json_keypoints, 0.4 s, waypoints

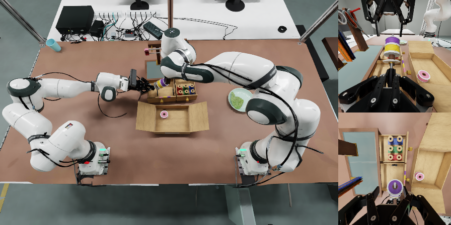R 447 37 219, 2 10 -100, -99 -10 -3, 78. L 430 135 129, 6 -90 -43, -100 -7 -1, 18. Camera -110 8 1027, 37 1 -93, 0 -100 -1
{"right": {"points": [444.5, 24.9, 338.5, 495.3, 41.5, 220.4, 397.8, 31.7, 217.8]}, "left": {"points": [422.1, 243.3, 180.3, 411.0, 133.8, 128.9, 448.4, 136.3, 129.1]}}

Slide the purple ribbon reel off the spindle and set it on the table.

{"right": {"points": [441.2, 29.2, 322.5, 489.1, 47.9, 203.4, 391.1, 40.4, 203.4]}, "left": {"points": [424.2, 242.1, 179.1, 421.9, 133.1, 128.1, 442.1, 134.5, 128.1]}}
